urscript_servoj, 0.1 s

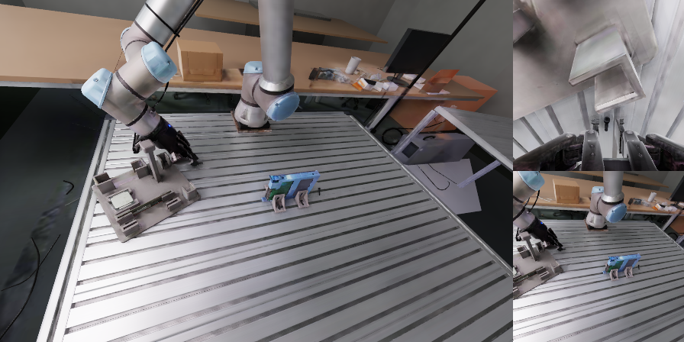R joints 12 -72 121 -102 -81 -168, 233 -270 20, 3 60 -80, -100 6 0, 22. Camera 721 -290 508, -61 32 -73, 29 94 17
servoj([0.2015, -1.2637, 2.1119, -1.7834, -1.4102, -2.9370])
rq_move(193)

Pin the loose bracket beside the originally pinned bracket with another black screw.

servoj([0.2026, -1.2606, 2.1163, -1.7892, -1.4099, -2.9366])
